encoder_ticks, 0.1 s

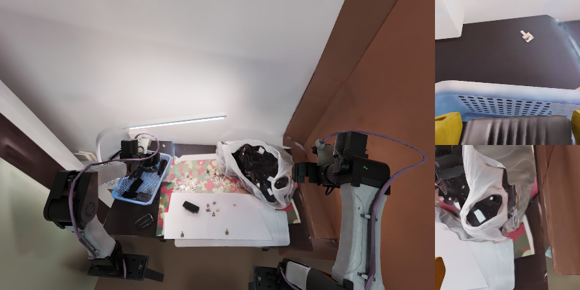R joints -13 77 97 -82 -5 -10, 277 -360 307, 47 -2 -88, -3 -100 0, 94. L joints 3 104 56 5 5 4, 469 321 77, 74 -4 -67, -5 -100 0, 75. Camera -58 -58 851, 63 4 -78, 8 -100 2
1897,2926,3154,1111,1990,1929,94,2082,3229,2690,2107,2101,2092,75

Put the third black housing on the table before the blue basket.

1897,2926,3154,1111,1990,1929,94,2081,3174,2684,2140,2099,2091,64
